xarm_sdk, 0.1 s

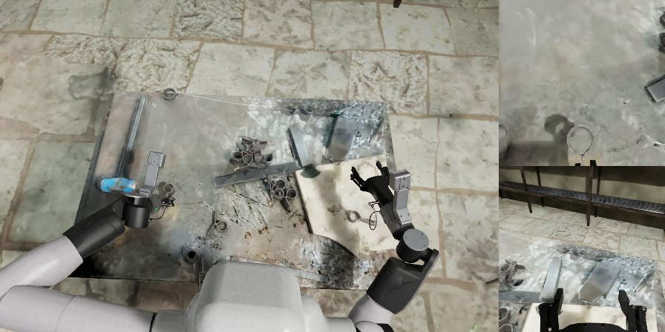R 459 -323 234, 92 26 -29, 27 -96 1, 70. L 390 298 67, 41 -6 -91, -12 -99 1, 11. Camera 46 22 1132, 41 0 -91, 5 -100 2
right.set_servo_cartesian([459.2, -323.2, 233.8, 178.7, -73.3, 16.8])
right.set_gripper_position(850)
left.set_servo_cartesian([390.2, 298.2, 66.8, 179.3, -24.7, -6.9])
left.set_gripper_position(134)

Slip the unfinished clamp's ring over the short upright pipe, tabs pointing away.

left.set_servo_cartesian([387.0, 284.7, 81.5, 179.4, -23.0, -26.0])
left.set_gripper_position(0)
